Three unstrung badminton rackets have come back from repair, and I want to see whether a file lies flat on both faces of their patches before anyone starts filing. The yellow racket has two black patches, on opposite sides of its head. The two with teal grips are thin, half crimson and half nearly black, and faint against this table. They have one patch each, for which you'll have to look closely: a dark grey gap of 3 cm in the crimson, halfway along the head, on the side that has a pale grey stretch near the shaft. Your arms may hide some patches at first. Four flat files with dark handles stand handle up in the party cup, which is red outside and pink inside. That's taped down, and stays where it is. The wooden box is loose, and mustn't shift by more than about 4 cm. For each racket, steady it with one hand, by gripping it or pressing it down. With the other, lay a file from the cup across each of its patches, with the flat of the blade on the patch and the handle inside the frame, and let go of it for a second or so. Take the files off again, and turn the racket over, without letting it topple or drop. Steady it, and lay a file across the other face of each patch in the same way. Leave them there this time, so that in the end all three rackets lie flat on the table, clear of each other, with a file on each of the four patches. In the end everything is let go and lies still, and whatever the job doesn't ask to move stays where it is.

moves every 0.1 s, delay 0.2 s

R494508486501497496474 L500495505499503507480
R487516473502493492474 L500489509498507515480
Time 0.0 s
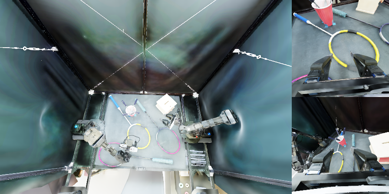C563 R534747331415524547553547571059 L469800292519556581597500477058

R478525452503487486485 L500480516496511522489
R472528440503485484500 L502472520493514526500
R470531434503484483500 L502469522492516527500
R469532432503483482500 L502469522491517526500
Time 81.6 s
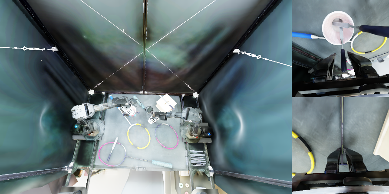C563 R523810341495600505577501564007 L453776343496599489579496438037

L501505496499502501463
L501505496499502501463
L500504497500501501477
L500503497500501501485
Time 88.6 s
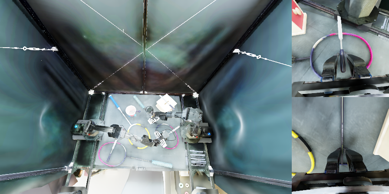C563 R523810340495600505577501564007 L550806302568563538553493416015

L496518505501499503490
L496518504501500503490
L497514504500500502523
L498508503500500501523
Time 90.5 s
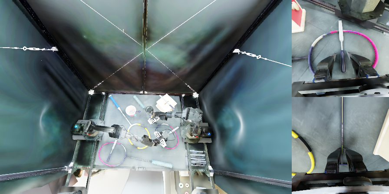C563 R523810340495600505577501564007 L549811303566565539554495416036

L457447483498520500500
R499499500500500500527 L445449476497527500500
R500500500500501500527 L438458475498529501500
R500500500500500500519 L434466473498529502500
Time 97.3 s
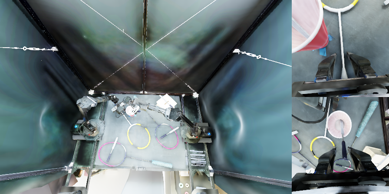C563 R480773350499600499552501585038 L443811360534581453421497438033

R503506505 L497498499500499500481
R502502504 L497498499500499500494
R503498505 L498498499500499500494
R503493504 L498499499500499500494
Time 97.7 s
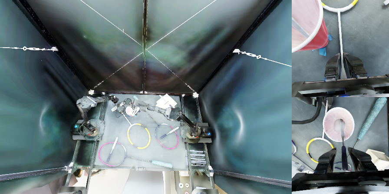C563 R480780351499600499552502585038 L443811360534582453421497438006

R503491504
R502489504
R502489504501501502462
R502492504501501502462
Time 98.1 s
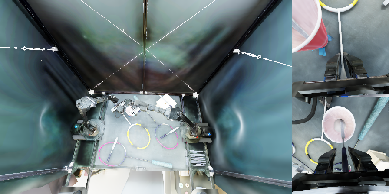C563 R480780351499600499552502585038 L442811360534582453422497438006

R501496503501500501477
R501498502500500500486
R501499501500500500486
R500498501500500500486
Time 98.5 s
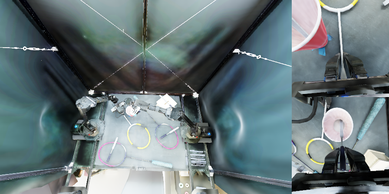C563 R480779351498600499552502585016 L442811360534582453422497438006

R500498501
R500498502
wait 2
R505488497
R511479493
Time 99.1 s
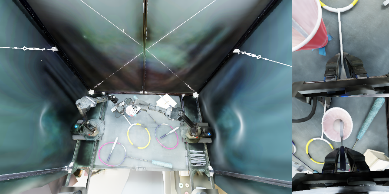C563 R481778352498600499552502585016 L442811360534582454422497437006

R516470488
R518469486
R520463484
R521458482
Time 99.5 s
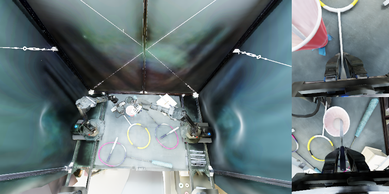C563 R485768350497600500552502585016 L442811360534582454422497437006

R521447479
R521439478
R512455472496489502490
R505476467491478503490
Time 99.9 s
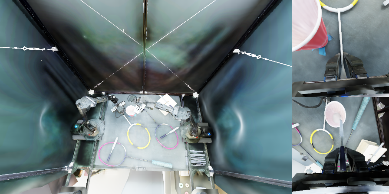C563 R494747345497600499552502586016 L442811360534582454422497437006

R498501466487470505490
R497515468485469505490
R497526470484470506490
R497532472483470507490
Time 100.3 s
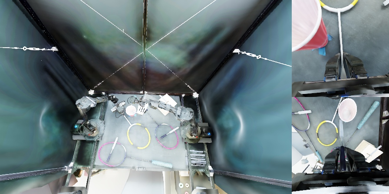C563 R494744336493599486523515596016 L442811360534582454422497437006

R497536473482472510490
R498538473481473511490
R497538471481475514490
R497538469480476516490
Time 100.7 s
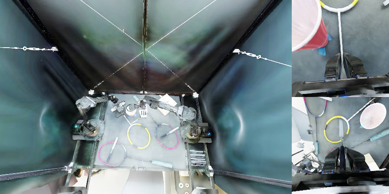C563 R493754328490593464483534593016 L442811360534582454422497437006

R497537468480479519490
R497538466479481520490
R497539465480484523490
R496542463481487525490
